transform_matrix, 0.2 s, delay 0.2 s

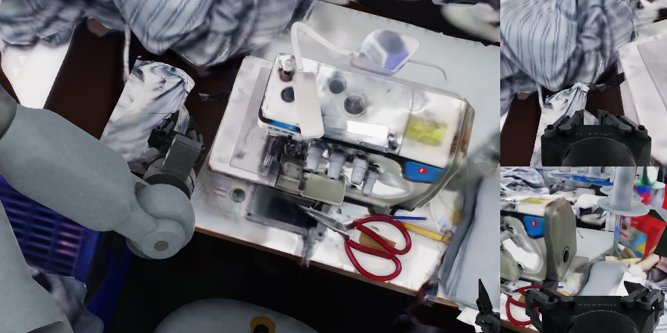R 309 -327 187, 80 25 -55, 29 -96 0, 102. L 431 254 99, 72 19 -67, -3 -95 -30, 23. Camera 120 33 1145, 24 8 -97, 30 -95 0
right matrix: 0.523 0.293 0.800 0.309 0.160 -0.956 0.246 -0.327 0.837 -0.001 -0.547 0.187; gripper: 0.102
left matrix: 0.698 -0.026 0.715 0.431 -0.233 -0.953 0.193 0.254 0.677 -0.302 -0.672 0.099; gripper: 0.023

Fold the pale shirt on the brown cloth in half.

left matrix: 0.706 -0.037 0.707 0.389 -0.089 -0.995 0.036 0.285 0.702 -0.088 -0.706 0.148; gripper: 0.048
